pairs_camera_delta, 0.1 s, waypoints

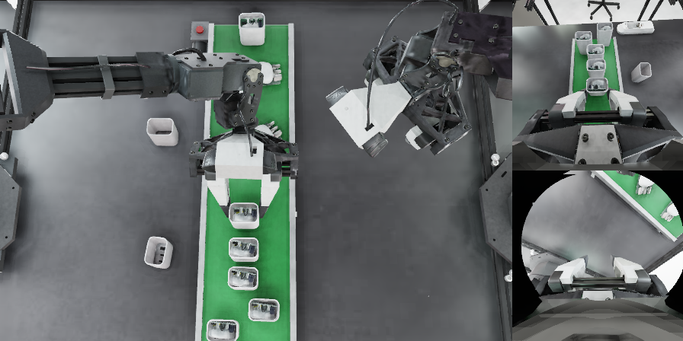R 198 -71 713, 2 27 96, -55 -80 24, 55. L -17 59 757, 0 87 49, -100 -2 4, 42. Camera 817, -2 -28 -96

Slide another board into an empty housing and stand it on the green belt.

R: position x=-6 y=-3 z=-2 rotation rx=+0.5 ry=-0.9 rz=+0.0 grip=+1 | L: position x=-1 y=+5 z=+4 rotation rx=-0.3 ry=-0.1 rz=+0.3 grip=-42
